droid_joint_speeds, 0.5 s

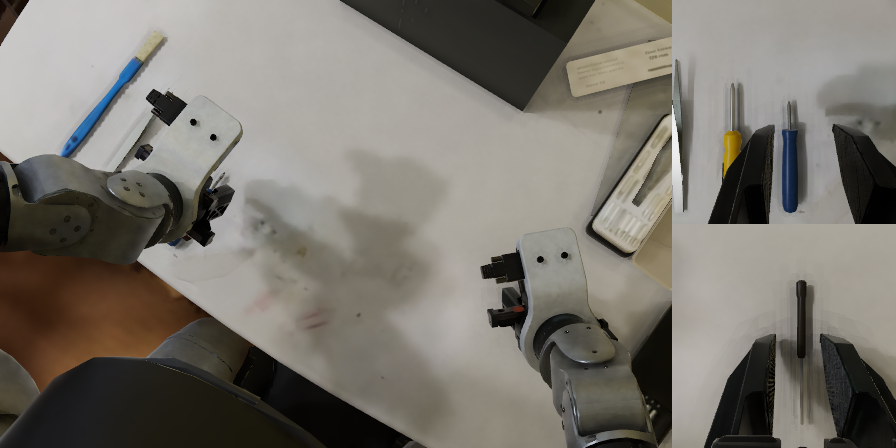R joints -35 -33 53 30 39 28 10, 277 -114 14, 36 33 -87, 65 -76 -1, 23. L joints -22 64 -60 -11 -85 17 35, 217 180 57, 45 -5 -89, -12 -99 0, 32. Camera 111 -10 845, 16 9 -98, 50 -86 0

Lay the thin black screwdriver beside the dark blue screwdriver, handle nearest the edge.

[-0.01, 0.03, 0.01, 0.05, -0.01, -0.02, 0.01, 1.00, 0.00, 0.00, 0.00, 0.00, 0.00, 0.00, 0.00, 0.61]
